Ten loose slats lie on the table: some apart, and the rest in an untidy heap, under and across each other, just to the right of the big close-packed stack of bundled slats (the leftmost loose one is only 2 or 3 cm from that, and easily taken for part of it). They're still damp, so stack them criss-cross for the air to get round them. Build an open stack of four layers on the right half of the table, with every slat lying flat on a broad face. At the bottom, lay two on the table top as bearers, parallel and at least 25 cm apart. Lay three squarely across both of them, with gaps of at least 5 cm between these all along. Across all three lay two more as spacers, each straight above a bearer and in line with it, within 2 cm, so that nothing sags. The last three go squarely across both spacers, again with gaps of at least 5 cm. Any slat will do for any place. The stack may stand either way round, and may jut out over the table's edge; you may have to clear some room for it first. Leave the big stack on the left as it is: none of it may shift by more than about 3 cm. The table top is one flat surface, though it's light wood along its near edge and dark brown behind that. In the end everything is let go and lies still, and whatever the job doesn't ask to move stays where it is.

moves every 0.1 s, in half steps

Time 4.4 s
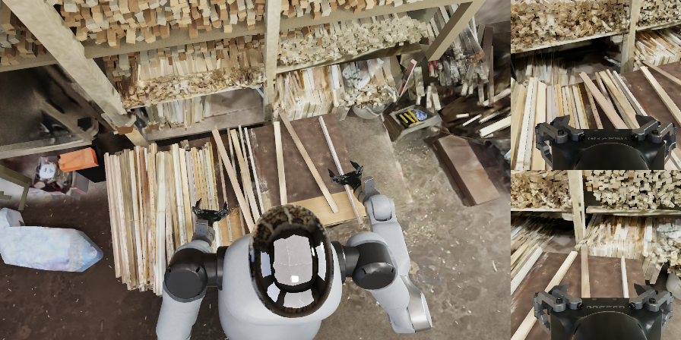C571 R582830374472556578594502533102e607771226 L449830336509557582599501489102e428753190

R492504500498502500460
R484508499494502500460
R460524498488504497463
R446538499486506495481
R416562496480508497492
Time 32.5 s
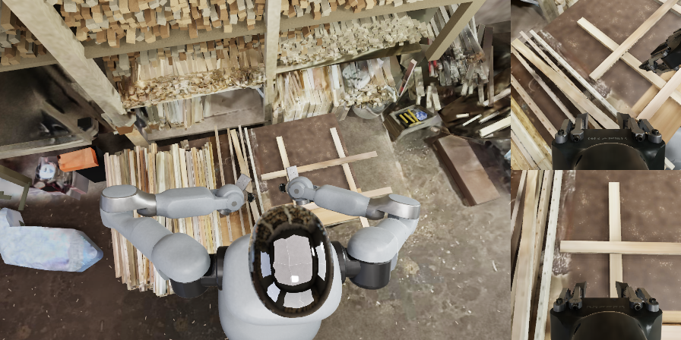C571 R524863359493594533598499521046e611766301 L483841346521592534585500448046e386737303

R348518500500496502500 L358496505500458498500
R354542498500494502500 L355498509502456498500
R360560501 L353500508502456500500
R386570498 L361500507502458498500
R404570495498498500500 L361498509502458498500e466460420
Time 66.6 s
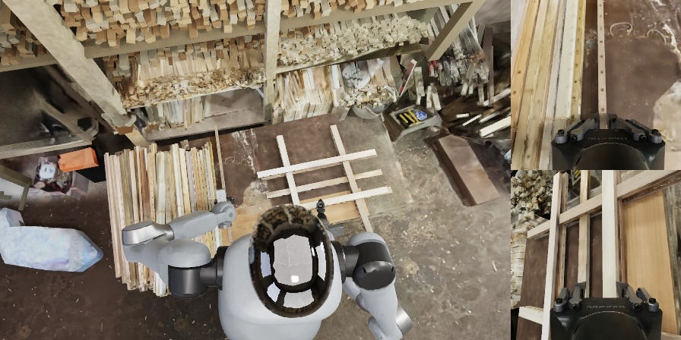C571 R570874339517574566515564424048e594774219 L453889352493588546599499515012e396767281

R566430505e520464461 L530446508500512508490
R588448507e522462465 L553424515501522512490
R626472505 L593422519503536516490e525512527
R644486505 L617436516501546520490e546526534
R634494503 L643460519503554520490
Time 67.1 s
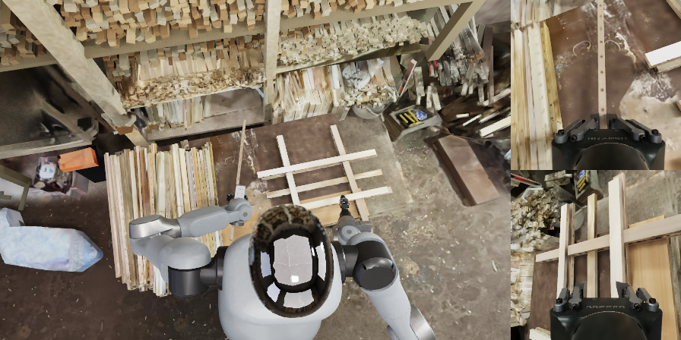C571 R593863341516573566514565425048e605764214 L469875353492588547599514491012e400768287

R614500500 L643478527507558522490
R576500498e508488494 L641494521509560522490
R554500499e498494494 L635496525511560523490
R524500497 L635498523515560523490
R512500497 L637498525517558521490
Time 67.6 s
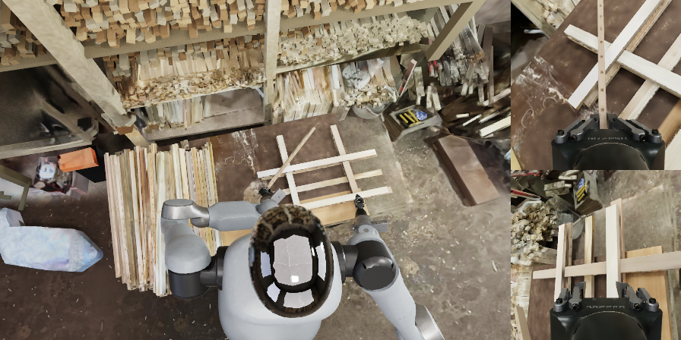C571 R610863342517573566515565425048e609761214 L511872358506582557571537440012e425773305

R504500496 L635502523517558519490
R504500496 L633498527521560517490e596472573
R504500496 L623498526523558515490e595466567
R504500498 L619498528523554513490
L593506525522542509490
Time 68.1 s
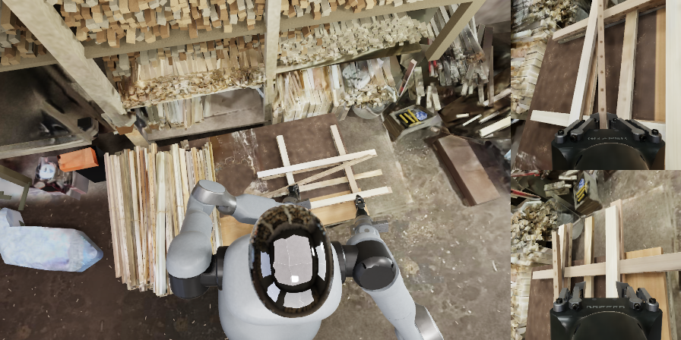C571 R610863341517573566515565425048e609761214 L543872361526574562531555422012e447768318

L573512522518532505490
L537528518512518505490
L519534517510510505490
L501530510504504502490
L492524504
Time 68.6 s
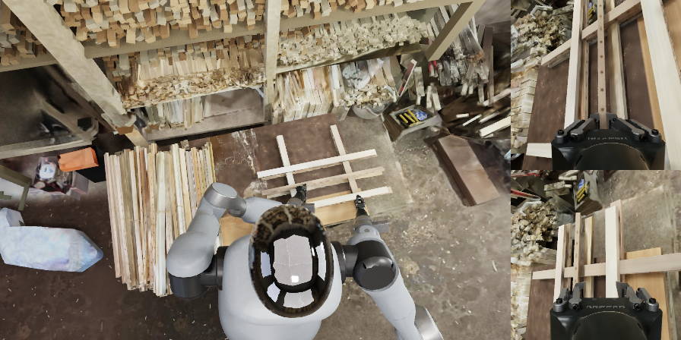C571 R611863341517573566515565425048e609761214 L554879363535569563516563424012e457770316

L497506510
hold
L502498502
L502496502
L502496502
L502496502
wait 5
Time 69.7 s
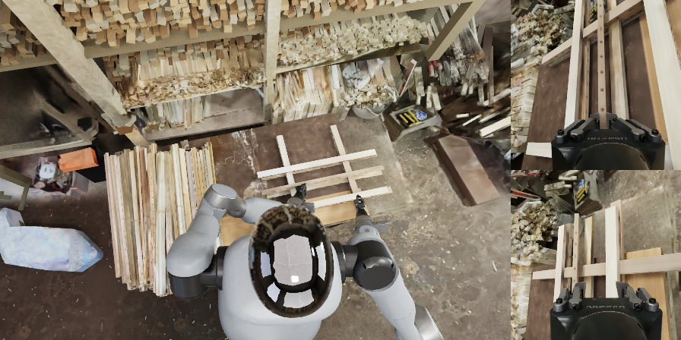C571 R611863341517573566515565425048e609761214 L554880364535569564516563424012e457771316

L500502502500500500514
L500504502500500500514
L498506500500498500525
L496506496500498502517
L496506496500500502520
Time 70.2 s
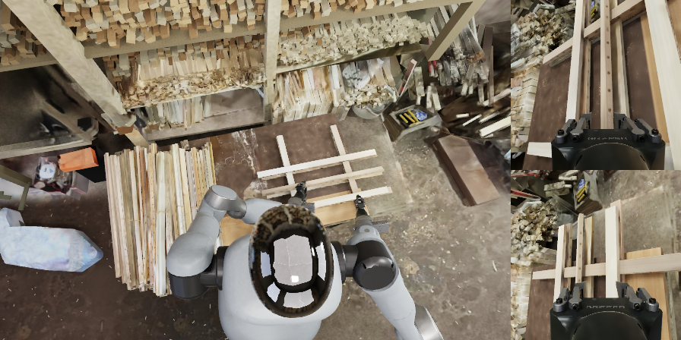C571 R611863341517573566515565425048e609761214 L554879364535568564516563424038e456772315

L498502498500500500513
L494498492498500500508
L491494487
L493476486
L495460486
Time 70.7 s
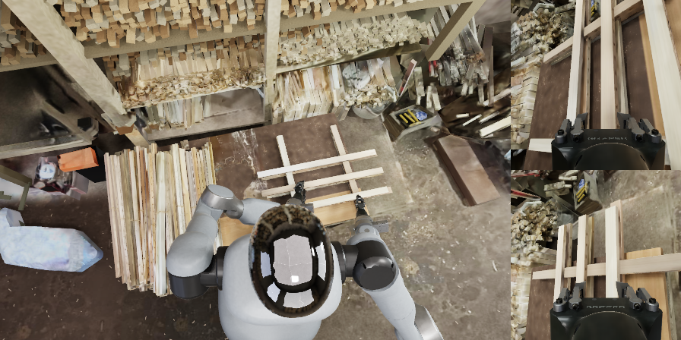C571 R611863341517573566515565425048e609761214 L552877362534569564516563424048e452770316

L479436487496500498500
L462418490494502498500
L430416494488502495500
L408422489482502493500
L378448492480502493500
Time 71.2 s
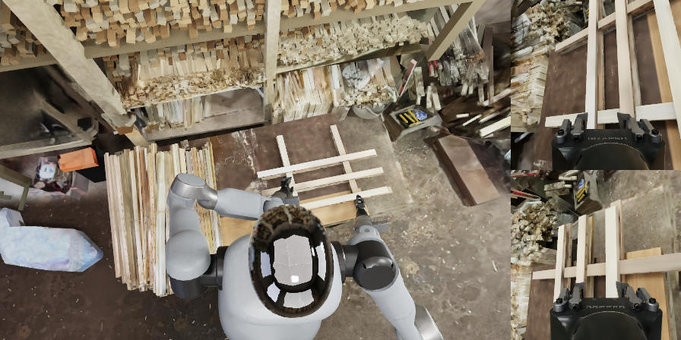C571 R611863341517573566515565425048e609761214 L533860362536574557518554418048e429759322

L368468489478502493500
L378488490480502497500
L404492493484500497500e424428500
L440496493490502495500e458448504
L460498498494502498500
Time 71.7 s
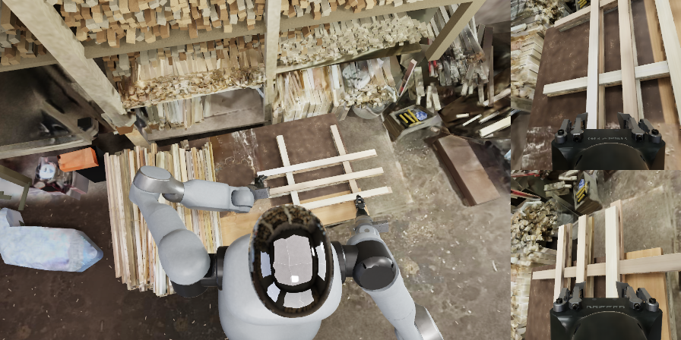C571 R611863341517573566515565425048e609761214 L508858361539580547520542412048e407742322

L484500495
L496498498
L502498496
hold
hold
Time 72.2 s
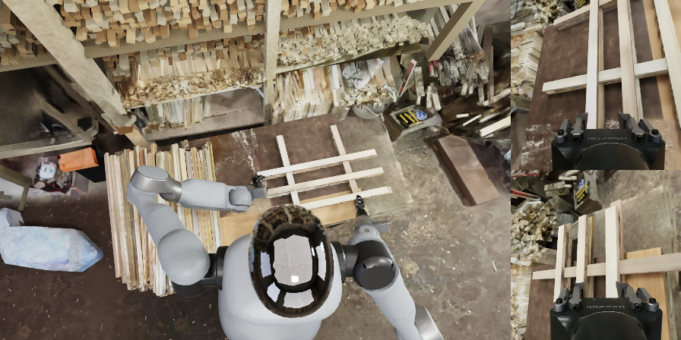C571 R611863341517573566515565425048e609761214 L506858361539580545520541411048e405741322

hold
hold
hold
hold
hold
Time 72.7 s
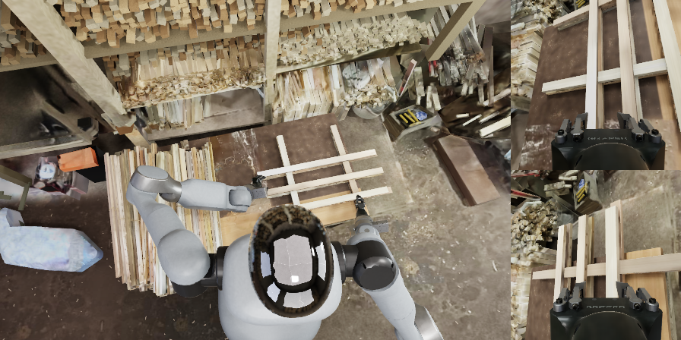C571 R611863341517573566515565425048e609761214 L506858360539580545519541411048e405741322

hold
hold
hold
hold
hold
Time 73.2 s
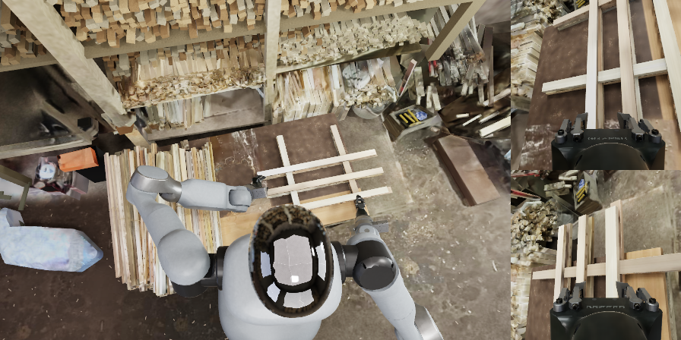C571 R611863341517573566515565425048e609761214 L506858360539580545519541411048e405741322

done
